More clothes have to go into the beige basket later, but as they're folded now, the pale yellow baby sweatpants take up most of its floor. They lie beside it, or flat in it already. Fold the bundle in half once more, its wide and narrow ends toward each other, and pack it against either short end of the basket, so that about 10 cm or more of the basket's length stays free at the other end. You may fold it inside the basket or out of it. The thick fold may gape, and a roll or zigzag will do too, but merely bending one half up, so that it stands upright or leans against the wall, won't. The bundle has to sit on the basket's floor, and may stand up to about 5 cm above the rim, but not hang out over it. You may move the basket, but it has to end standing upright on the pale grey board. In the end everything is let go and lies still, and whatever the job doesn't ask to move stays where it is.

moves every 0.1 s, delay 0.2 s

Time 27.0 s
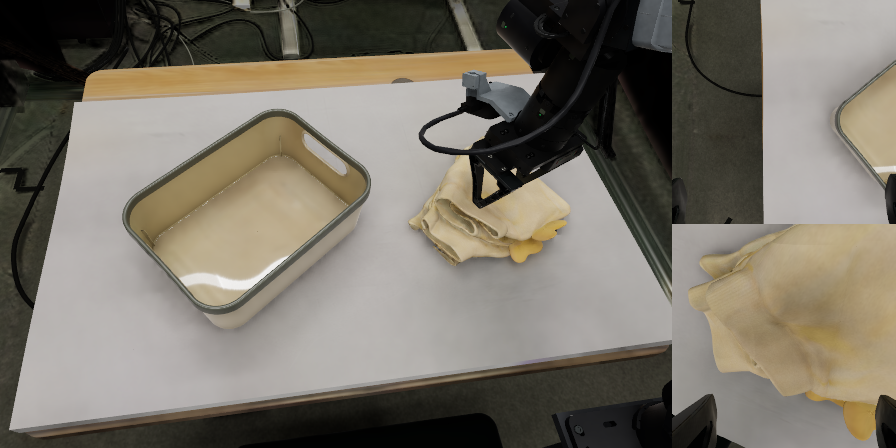C558 R558619338488599494582513555079 L423565316495588547599499513098

R500522498497500499500
R501522497496500498500
R501521496495500498500
R500519497496500498500
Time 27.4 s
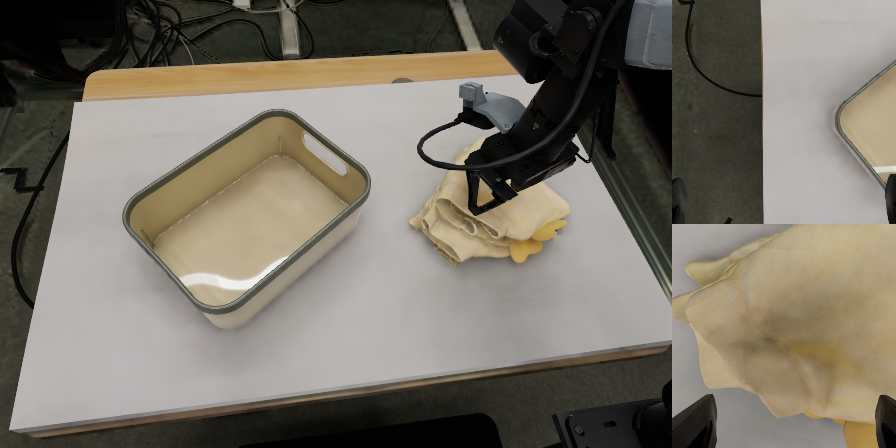C558 R558624338488599495582513555079 L423565316495588547599499513098

R500519497496500498500
R501518496496500498500
R501518495496500498500
R502517494496500499500
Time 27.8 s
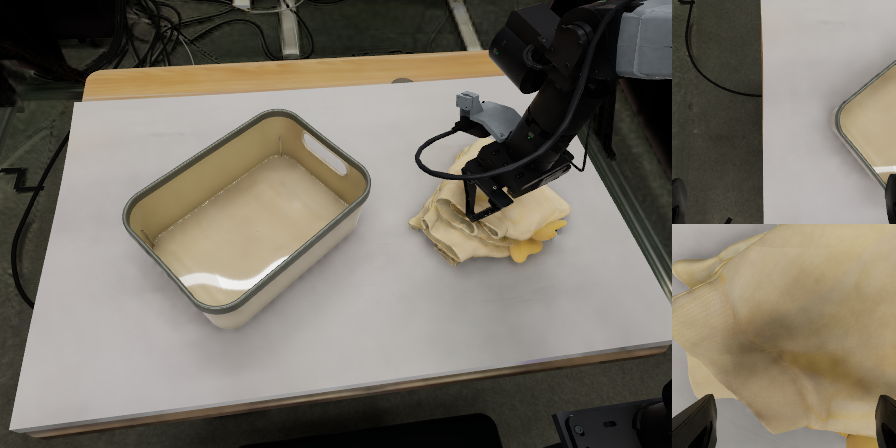C558 R558626338488599495582513555079 L423565316495588547599499513098

R501515495496501499500
R501512495496500499500
R501510496496500499500
R501510496496500499500
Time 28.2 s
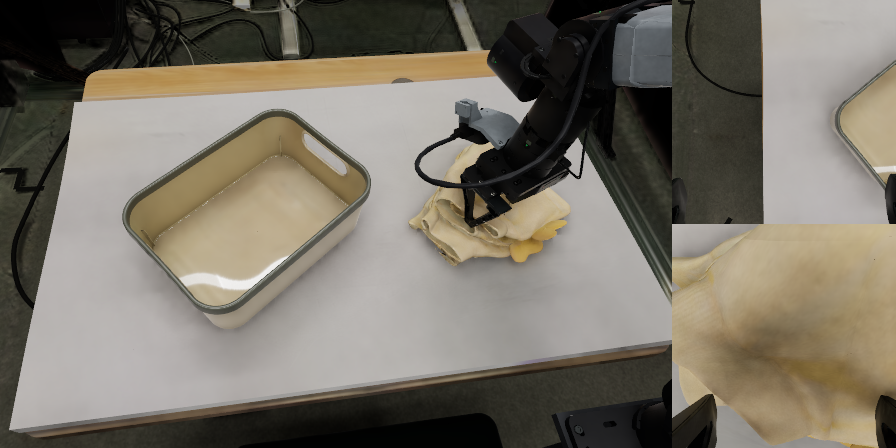C558 R558629338488599495582513555079 L423565316495588547599499513098

R500510496496500499500
R501510496496501499500
R501509496496501498500
R501508497497501499500
R501507497497500499500
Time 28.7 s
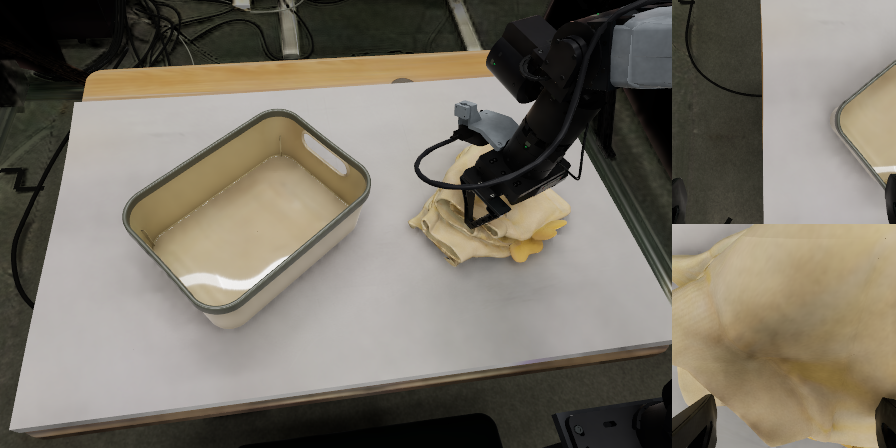C558 R558629337488599494582513555079 L423565316495588547599499513098

R501506497497500499500
R501506497
R501505497
R501505498
R501505498
R501505498
R501505498
R501505498
R501505498
R501505498
R501505498
R502507496498501499460
R503510495498501499460
